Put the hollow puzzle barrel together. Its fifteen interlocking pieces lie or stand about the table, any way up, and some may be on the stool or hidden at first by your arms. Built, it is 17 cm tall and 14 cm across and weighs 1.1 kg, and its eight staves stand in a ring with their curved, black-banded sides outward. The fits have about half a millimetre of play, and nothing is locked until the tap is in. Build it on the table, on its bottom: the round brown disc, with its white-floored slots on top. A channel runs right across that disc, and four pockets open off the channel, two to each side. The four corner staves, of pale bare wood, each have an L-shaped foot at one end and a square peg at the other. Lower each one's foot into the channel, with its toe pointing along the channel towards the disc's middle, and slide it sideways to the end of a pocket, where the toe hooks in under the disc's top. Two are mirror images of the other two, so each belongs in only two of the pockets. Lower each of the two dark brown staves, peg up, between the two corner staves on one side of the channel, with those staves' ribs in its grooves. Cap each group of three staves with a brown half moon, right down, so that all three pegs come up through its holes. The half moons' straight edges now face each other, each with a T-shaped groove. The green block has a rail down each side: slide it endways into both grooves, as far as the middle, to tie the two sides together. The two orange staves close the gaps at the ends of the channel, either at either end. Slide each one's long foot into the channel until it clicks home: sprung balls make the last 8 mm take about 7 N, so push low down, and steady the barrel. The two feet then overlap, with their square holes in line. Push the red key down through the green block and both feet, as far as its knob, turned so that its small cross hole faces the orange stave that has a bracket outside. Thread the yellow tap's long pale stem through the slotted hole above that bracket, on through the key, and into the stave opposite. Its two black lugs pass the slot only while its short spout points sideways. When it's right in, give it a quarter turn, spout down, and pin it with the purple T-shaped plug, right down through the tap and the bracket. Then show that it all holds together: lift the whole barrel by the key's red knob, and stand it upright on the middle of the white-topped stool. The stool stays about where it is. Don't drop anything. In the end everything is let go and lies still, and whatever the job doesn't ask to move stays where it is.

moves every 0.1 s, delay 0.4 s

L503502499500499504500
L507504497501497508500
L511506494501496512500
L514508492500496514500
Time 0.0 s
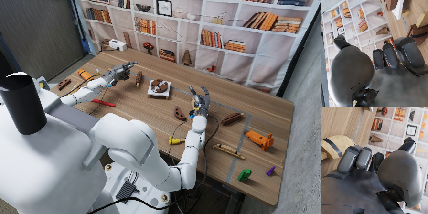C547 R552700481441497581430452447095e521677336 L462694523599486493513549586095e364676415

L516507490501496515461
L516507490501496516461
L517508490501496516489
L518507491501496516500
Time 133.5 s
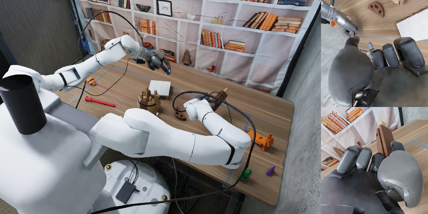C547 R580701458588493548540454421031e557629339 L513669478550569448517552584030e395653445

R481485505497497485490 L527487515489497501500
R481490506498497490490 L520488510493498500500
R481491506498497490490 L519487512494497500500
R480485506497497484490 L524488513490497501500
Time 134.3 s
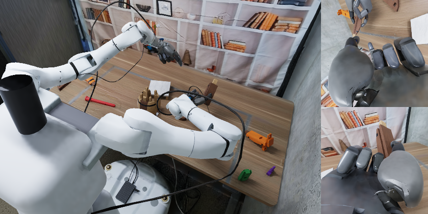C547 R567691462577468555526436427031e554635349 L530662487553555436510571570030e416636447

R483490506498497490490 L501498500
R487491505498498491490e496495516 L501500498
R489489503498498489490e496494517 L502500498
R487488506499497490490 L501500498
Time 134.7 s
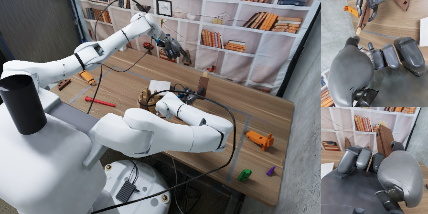C547 R556683465561452563511427433031e550638359 L537657492555549432508578562030e426623446

R490491504499498493490
R492494503499499494490
R493494502499499495490
R494495502499499495490e497496509
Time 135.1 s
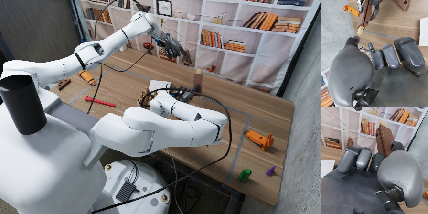C547 R551680467553446566504424435031e547638365 L537657491555549432508578562030e426623446

R494496502499499495490e497495509
R494494503499499495490
R495494502500499496490
R497495502
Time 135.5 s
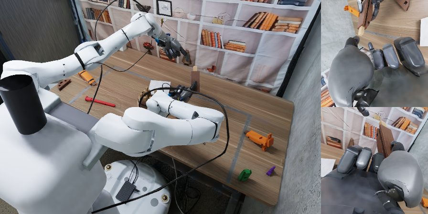C547 R548678468548444567499423436031e546638367 L537657491555549432508578562030e426623446

R500498501
hold
hold
R500498500
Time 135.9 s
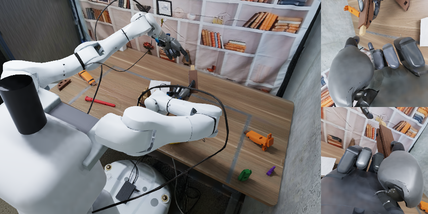C547 R546677468545442568496422437031e545637371 L537657491555549432508578562030e426623446

R500498500
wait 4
L506505495
L510511489
L508509489
L507508490
L508507492
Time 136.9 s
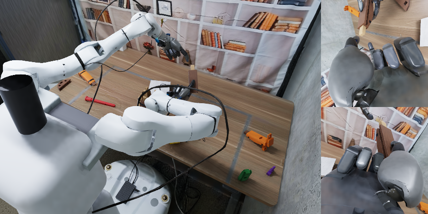C547 R546677468544442568496422437031e545637371 L538658491555549433507578562030e427623445

L508506490
L506505492
L505505494
L505504494
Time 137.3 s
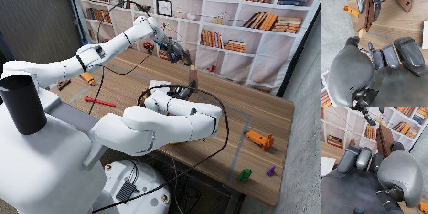C547 R546676468544442568496422437031e545637371 L541661487555549432508578562030e428625444

L505503495
L504503495
L504503495
L504503495
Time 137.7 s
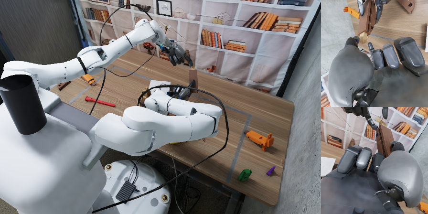C547 R546676468544442568496422437031e545637371 L543663484555549432508578562030e429627442

L503501497501500499467
L501500499501500499467
L500500500500500500494
L500500501500500500494
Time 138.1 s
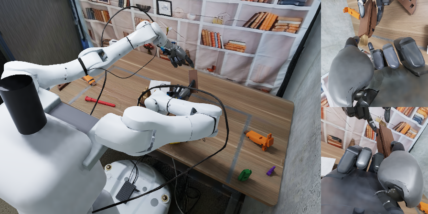C547 R546676468544442568496422437031e545637371 L545664483555549432508578562030e430628441

L500501501500500500494
hold
hold
hold
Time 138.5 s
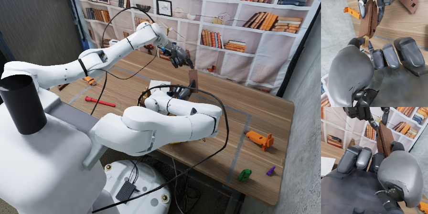C547 R546677468544442568496422437031e545637371 L545665482555549432508577563009e430628441

hold
R500500500500500500527
R500500500500500500527
R500500500500500500521
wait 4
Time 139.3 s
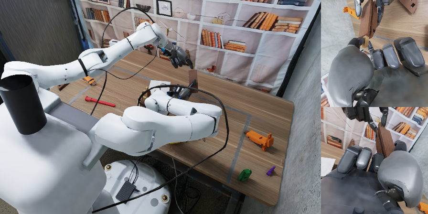C547 R546676468544442568495423437051e545637371 L545665483555549433508578563009e430628441

L495489506502500498494
L491479514504500497494
R490503498 L485475521507500496494
R480505496 L482474523508500496494
R478505497 L483477520507500496494
R485510495498501503500 L480481519508500496494
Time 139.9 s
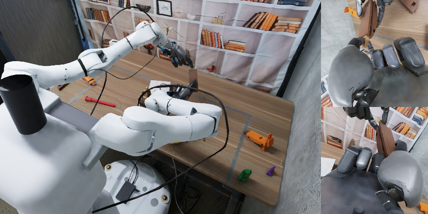C547 R546676468544442568496423437051e545637371 L544662483556549433509576564009e429629442

R490516492495502505500 L476481519509501496494
R490516491495502506500 L473482520510501496494
R496516491494503508500 L470485517512501497494
R503519491493504511500 L467488514513502497494
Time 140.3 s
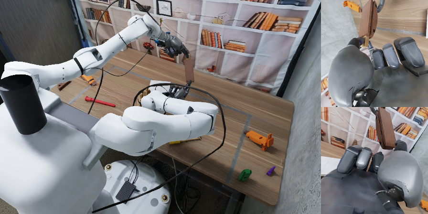C547 R539679467545443569497422437052e543638373 L537651492559554439514567573009e420631447

R506514493494504510500 L470492510512502497494
R507515493493503510500 L468495505513502498494
R507518492493503512500e510474502 L465496500514503499494
R507512494495503509500e509472504 L473498499511503500494
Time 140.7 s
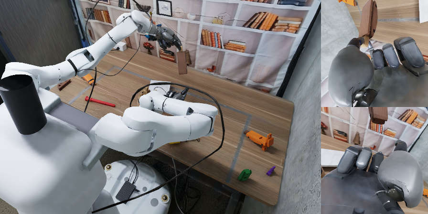C547 R537686463552454572505417444052e543638373 L527645499560559446518555581009e410636450

R506508492494503508500 L473500493511504501494
R503513487492503511500 L470500486514505501494
R501510489494503508500 L476501490510504501494
R500507489494503508500e505477503 L478506486509504501494
